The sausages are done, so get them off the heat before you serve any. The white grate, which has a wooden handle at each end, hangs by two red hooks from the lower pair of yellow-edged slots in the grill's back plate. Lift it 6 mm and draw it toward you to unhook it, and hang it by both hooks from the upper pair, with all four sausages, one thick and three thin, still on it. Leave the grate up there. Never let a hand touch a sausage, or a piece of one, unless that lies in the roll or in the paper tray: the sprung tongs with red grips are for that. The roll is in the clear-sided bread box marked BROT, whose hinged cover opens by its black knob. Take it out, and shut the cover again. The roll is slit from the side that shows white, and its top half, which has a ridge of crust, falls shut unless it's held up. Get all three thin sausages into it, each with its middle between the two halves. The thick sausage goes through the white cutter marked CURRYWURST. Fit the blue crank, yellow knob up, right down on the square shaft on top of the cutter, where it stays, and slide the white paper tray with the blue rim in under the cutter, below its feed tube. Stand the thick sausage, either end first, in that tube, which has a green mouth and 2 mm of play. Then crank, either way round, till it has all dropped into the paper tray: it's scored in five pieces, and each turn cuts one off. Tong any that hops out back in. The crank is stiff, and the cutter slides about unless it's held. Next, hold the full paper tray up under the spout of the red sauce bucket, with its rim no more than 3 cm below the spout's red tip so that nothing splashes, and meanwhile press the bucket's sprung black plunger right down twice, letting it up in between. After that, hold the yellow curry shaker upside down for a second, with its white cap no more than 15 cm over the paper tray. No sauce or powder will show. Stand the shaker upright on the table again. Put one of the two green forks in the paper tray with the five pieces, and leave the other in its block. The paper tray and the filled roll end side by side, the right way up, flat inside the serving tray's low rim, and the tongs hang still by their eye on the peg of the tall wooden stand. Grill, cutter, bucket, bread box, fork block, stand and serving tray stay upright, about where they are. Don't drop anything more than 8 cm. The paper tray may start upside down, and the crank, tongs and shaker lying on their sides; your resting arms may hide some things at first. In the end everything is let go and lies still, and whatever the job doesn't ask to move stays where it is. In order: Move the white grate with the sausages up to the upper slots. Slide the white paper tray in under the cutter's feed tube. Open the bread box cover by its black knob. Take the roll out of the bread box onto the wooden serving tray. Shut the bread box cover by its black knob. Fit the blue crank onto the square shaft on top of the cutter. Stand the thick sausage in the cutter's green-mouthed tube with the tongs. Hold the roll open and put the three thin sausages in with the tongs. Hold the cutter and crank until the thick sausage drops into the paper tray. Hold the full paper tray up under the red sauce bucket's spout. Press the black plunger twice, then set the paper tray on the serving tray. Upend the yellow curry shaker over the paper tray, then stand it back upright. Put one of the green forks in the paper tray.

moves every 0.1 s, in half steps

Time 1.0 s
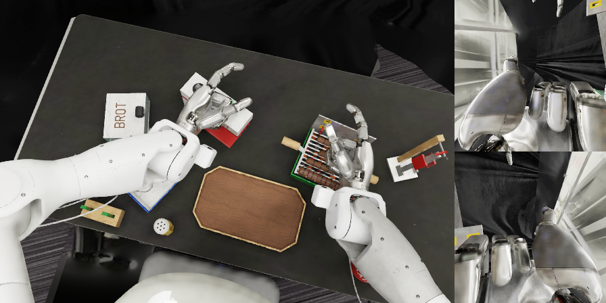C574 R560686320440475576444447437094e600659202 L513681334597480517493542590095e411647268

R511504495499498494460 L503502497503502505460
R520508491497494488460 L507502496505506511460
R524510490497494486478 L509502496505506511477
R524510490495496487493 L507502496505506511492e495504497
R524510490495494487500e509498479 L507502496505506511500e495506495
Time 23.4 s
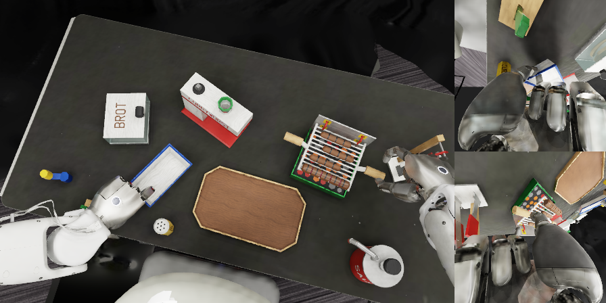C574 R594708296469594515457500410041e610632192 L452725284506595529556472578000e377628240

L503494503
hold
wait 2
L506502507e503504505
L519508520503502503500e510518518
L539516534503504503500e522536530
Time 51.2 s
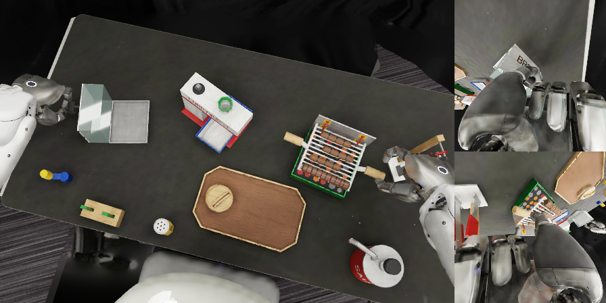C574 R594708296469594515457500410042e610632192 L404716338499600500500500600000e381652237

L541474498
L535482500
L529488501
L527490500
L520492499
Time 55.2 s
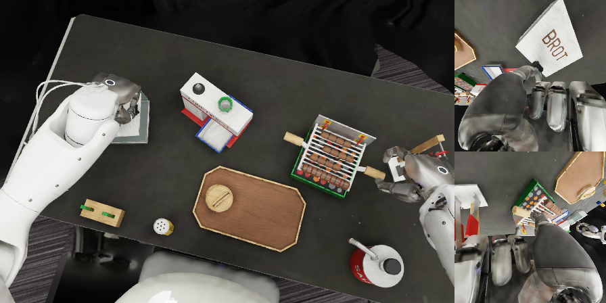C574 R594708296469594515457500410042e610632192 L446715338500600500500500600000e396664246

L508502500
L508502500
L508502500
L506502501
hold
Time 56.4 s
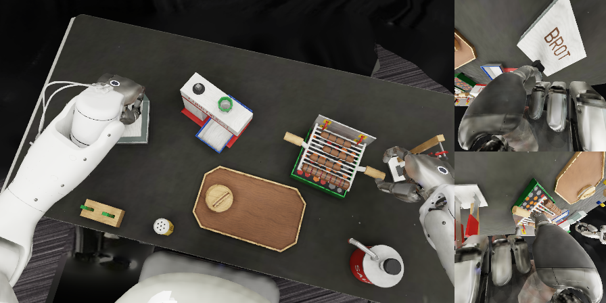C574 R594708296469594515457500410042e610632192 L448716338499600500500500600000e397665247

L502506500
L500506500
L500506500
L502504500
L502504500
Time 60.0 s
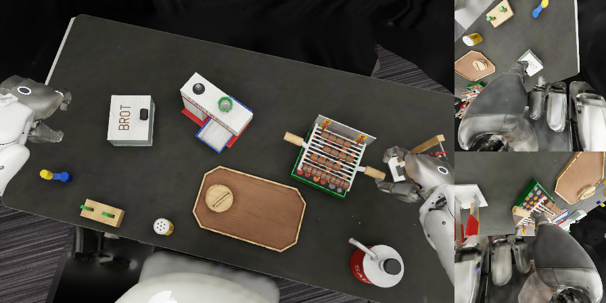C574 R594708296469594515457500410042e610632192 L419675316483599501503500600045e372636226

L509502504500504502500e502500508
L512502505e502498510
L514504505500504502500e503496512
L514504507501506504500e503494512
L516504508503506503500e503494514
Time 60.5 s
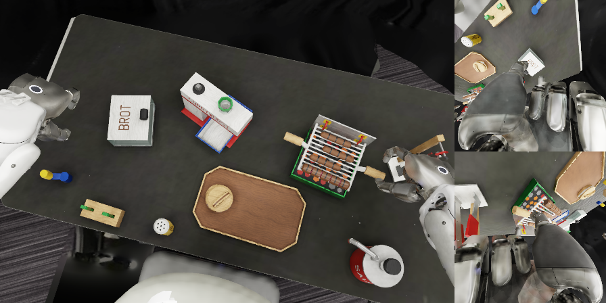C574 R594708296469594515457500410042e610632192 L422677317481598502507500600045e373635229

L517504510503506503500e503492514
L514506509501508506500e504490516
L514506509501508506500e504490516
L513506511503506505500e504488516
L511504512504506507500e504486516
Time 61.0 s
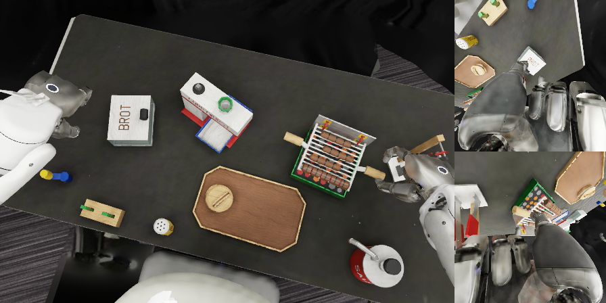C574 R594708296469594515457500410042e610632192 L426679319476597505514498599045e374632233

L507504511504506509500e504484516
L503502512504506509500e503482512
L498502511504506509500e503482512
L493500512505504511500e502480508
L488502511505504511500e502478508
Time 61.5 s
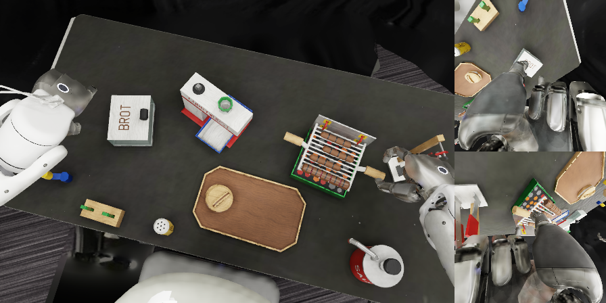C574 R594708296469594515457500410042e610632192 L426681322467594509519497598045e375628236

L482500512507502511500e501476504
L476502510505500511500e500476502
L470498511505500511500e500478498
L465500508505500511500e499478494
L460502505505498511500e496478491
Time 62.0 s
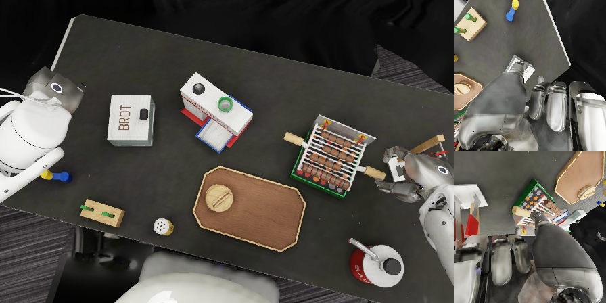C574 R594708296469594515457500410042e610632192 L418681324457589513520495598045e375622236

L455502502505498511500e495480489
L451502501505496511500e494482485
L446506499502494510500e494486483
L445508495502494508500e493490479
L444508491504494507500e492494475
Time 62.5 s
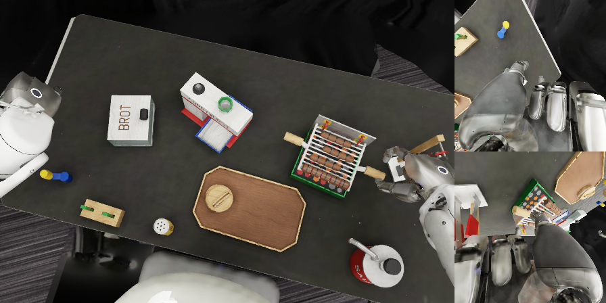C574 R594708296469594515457500410042e610632192 L403684323448584513516494599045e373617232

L444506491503494505500e492498473
L446510488503492503500e492502473
L449518485502492501500e492506473
L453522483502492500500e492508473
L458524479500492500500e492510473
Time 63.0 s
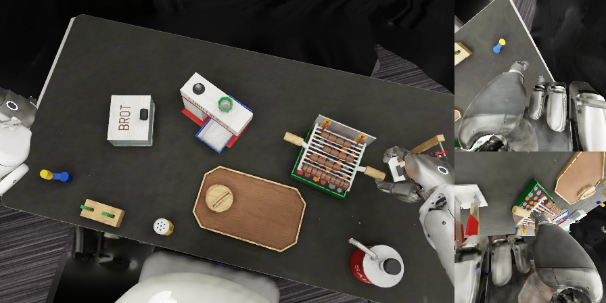C574 R594708296469594515457500410042e610632192 L389690319445583510508493599045e371618224

L463530476500492498500e492514475
L470534476499494496500e494516475
L475538475499494496500e494520477
L486540475499496494500e495522479
L492542475498496492500e497524480
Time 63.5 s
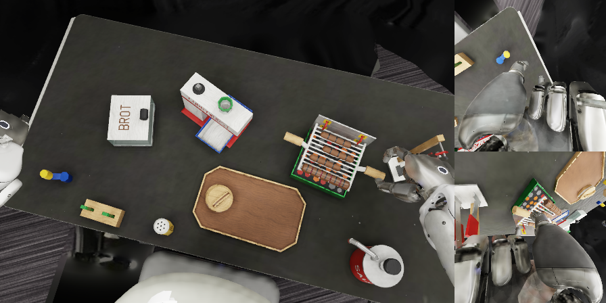C574 R594708296469594515457500410042e610632192 L382700311447585506503495600045e369623218

L498546474498496492500e498526482
L505544478498498492500e499528486
L512544481498500490500e499528488
L518544481498500490500e500528490
L522544482498500492500e502528493
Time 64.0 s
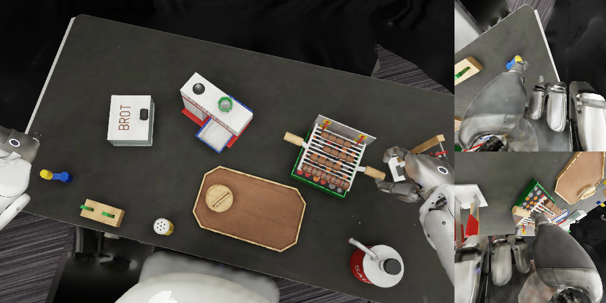C574 R594708296469594515457500410042e610632192 L384712305454589503501497600045e369630215

L525540486498502492500e503528495
L528538487498502490500e503526495
L530536489498502490500e503524497
L530532489498504492500e504522499
L529528491501504494500e504520499
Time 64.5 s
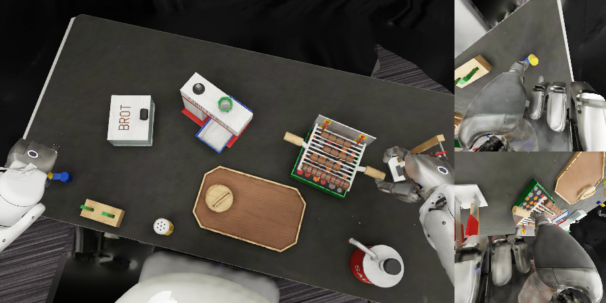C574 R594708296469594515457500410042e610632192 L392723301461592502503499600045e370637214

L529524493499504494500e504518501
L525520494499504494500e504516501
L521518495e502514501
L518514496499502496500e502510501
L512508499e502506501
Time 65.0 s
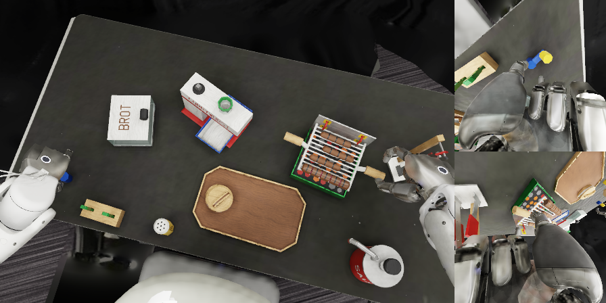C574 R594708296469594515457500410042e610632192 L398728300465594502506500600045e371641215

L508504498e500504500
Le500502500
hold
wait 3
L501512496
L501524494
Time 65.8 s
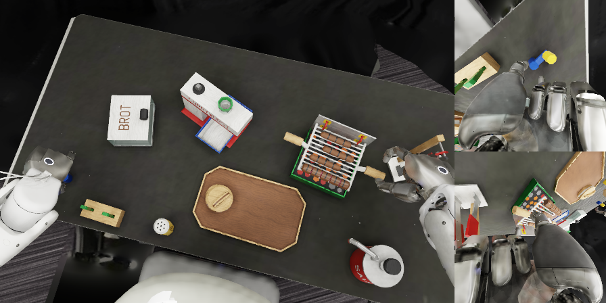C574 R594708296469594515457500410042e610632192 L399730299465594502506500600045e371642215

L501520496e499486521
L500520498e498482527
L494522501
L494524501
L496520501
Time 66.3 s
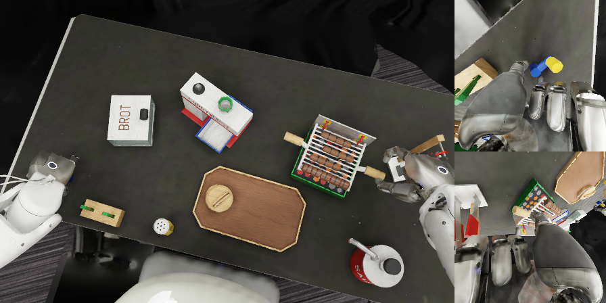C574 R594708296469594515457500410042e610632192 L397737298465594502506500600045e372642218

L500510502500498498460e500496510
L500502502500498498460e498490511
L499498502502500500483
L500500500500500500483
L500500500500500500483
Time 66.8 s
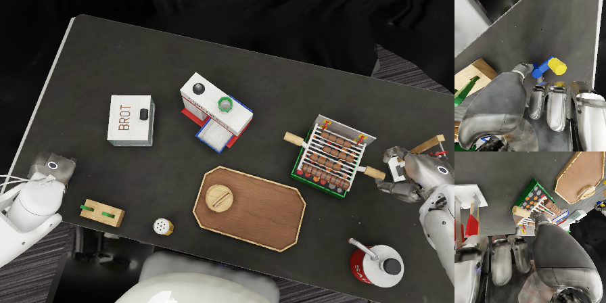C574 R594708296469594515457500410042e610632192 L397738298466594502505500600021e372640219

L500470500
L500440500
L500424500
L499416496
L498456492
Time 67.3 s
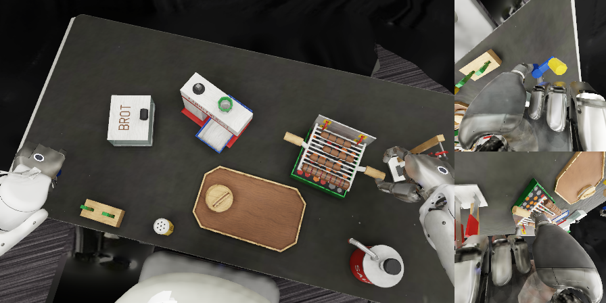C574 R594708296469594515457500410042e610632192 L398720299466594502505500600021e369632216

L497496495
hold
hold
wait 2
L498496507500502502490e499496504
L485484524502504508490e500484518
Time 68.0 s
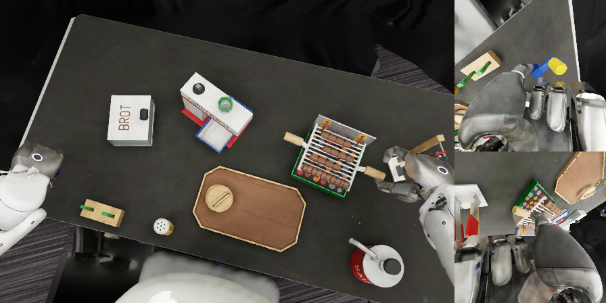C574 R594708296469594515457500410042e610632192 L397719300464593502506500600021e370630217

L475466549504508516490e503470538
L478450573503514520490e508462558
L492440595504518524490e518458574
L516432611506520523490e527458588
L552430621507524519490e540462599
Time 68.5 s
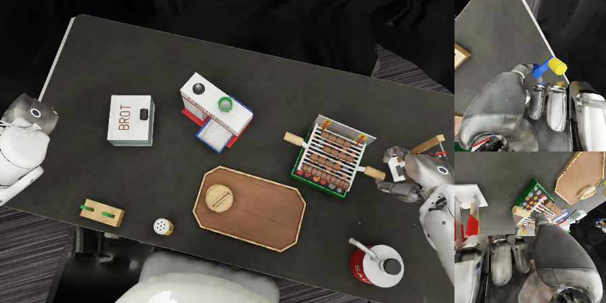C574 R594708296469594515457500410042e610632192 L396703325448585514521497598021e375621235

L592440620506528515490e554474604
L632450614504528509490e567488607
L667466598502530501490e578504603
L694486573497530495490e586518594
L705500548493526489490e592532583
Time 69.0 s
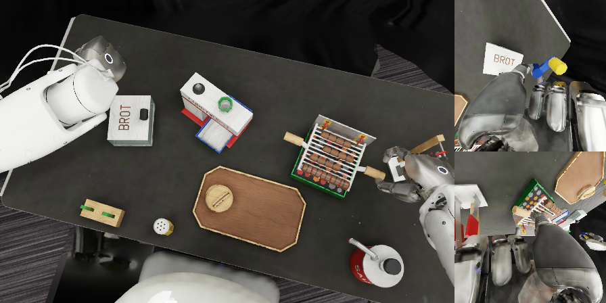C574 R594708296469594515457500410042e610632192 L432693350451582528544495590021e392620260

L702514519490524484490e590542567
L689522498487520480490e584546552
L667524483485516481490e577544539
L636522476486514485490e564540526
L600518478489508488490e547532515
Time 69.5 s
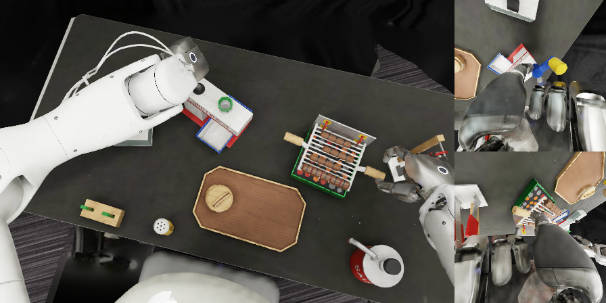C574 R594708296469594515457500410042e610632192 L482698350471593525559496581021e414631273

L556512485494504493490e527518508
L519504493e507506502
hold
hold
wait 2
L500506500
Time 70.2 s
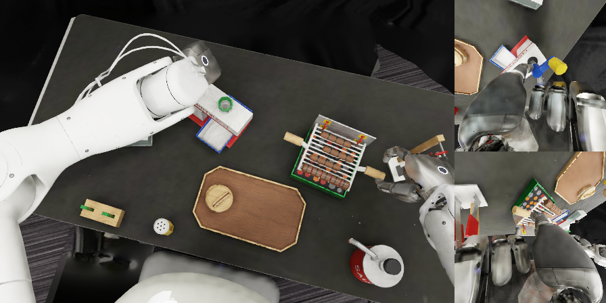C574 R594708296469594515457500410042e610632192 L487699348473593524560497580021e417633274

L499514502
L499510502
L500510500
L502512500
L500510500
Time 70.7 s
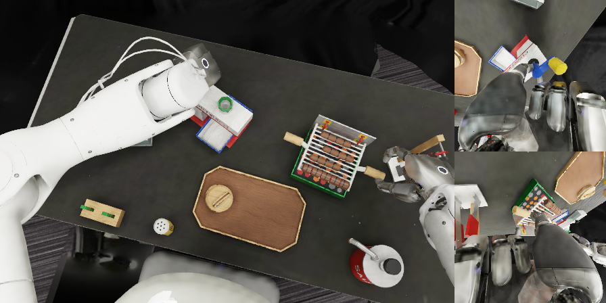C574 R594708296469594515457500410042e610632192 L487702348474594523560497580021e418635274

L500508500
L500510500
L500510500
L500508502
L500506502
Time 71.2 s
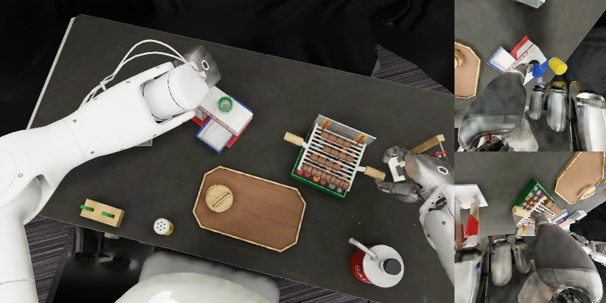C574 R594708296469594515457500410042e610632192 L487704349473593524560497580021e418636274

L500508500
L500508500
L500508500
L500506500
L500506500
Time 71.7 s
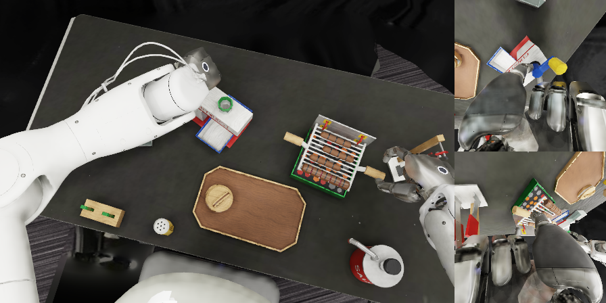C574 R594708296469594515457500410042e610632192 L487706348474594524560497580021e419636274

L500506500
L500508500
L500508500
L500506500
hold
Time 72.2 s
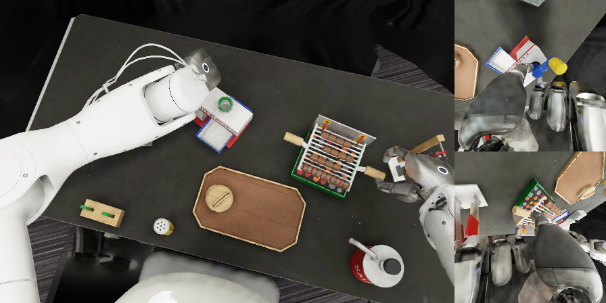C574 R594708296469594515457500410042e610632192 L487707349474593524560496580021e419637274

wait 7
L500502498500498500529
L500502498500498500529
L500504498498500500519
hold
hold
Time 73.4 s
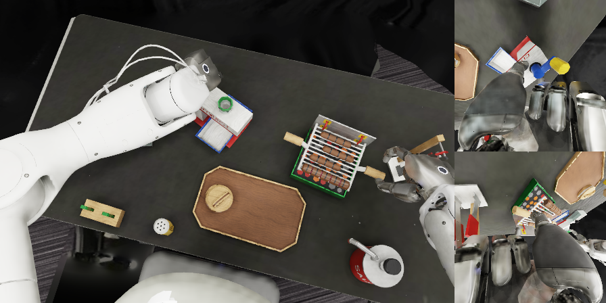C574 R594708296469594515457500410042e610632192 L487708349473594523559497580043e419637274

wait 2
L503454497
L507410494
L502440500
L498488500
hold
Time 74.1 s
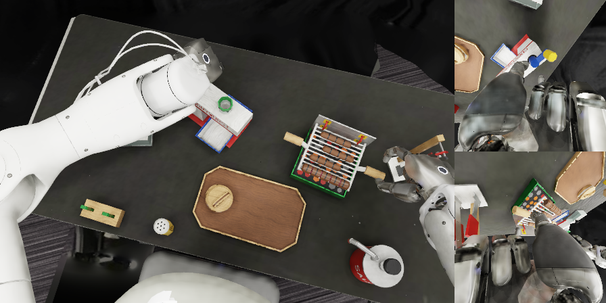C574 R594708296469594515457500410042e610632191 L488696348473594523559497580043e417633274

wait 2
R506498499502504501500e501500496
R522492497511514504500e505500478
R541484490520528506500e510502456
R557478482525538508500e512506439
R566476474529546511500e510508432
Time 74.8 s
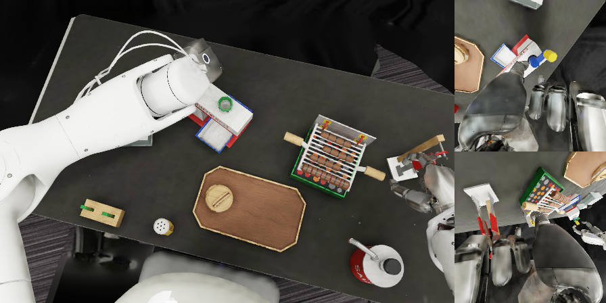C574 R604704294470588537437511423042e612633182 L488696348473594523559497580043e417633274

R565476464528550514500e506508431
R560478459524546515500e503508436
R549484464519538512500e500508451
R529492477510524508500e499506469
R510496491503508503500e500502490
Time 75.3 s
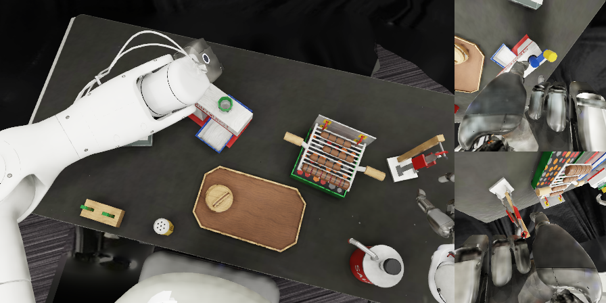C574 R616700285478577560414514450042e612635169 L488696348473594523559497580043e417633274

hold
hold
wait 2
R506504509500506502500e501500512
R522514532504518507500e500504541
R530526555506530515500e498512570
